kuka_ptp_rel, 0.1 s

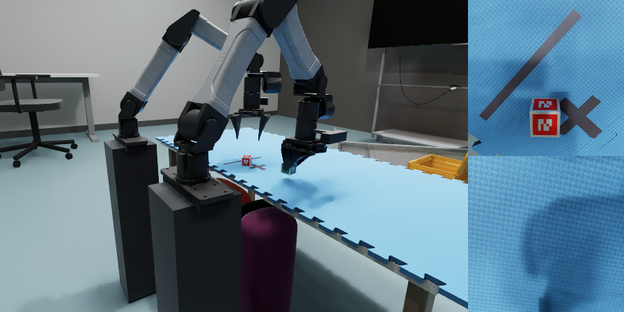R joints 9 124 78 -45 0 88, 359 -150 55, -4 0 -100, -98 -18 4, 30. L joints -27 126 96 -61 0 -71, 335 29 116, -1 1 -100, 68 -73 -2, 71. Camera -232 -749 312, 53 81 -27, 84 -55 1

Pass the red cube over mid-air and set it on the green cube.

R: GRIP(0.0)
L: GRIP(71.3)
